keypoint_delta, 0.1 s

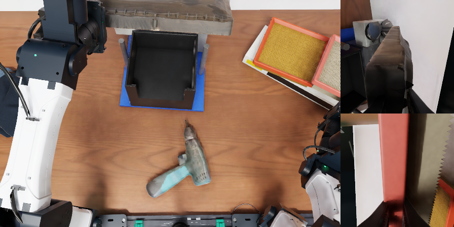R 470 693 296, 50 14 85, -8 99 -11, 14. L -159 518 423, 4 57 82, 4 -82 57, 20. Camera 898, 1 94 35, 100 -1 0

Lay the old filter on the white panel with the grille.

R527499508498512498501485501 L499503500503505497504495503
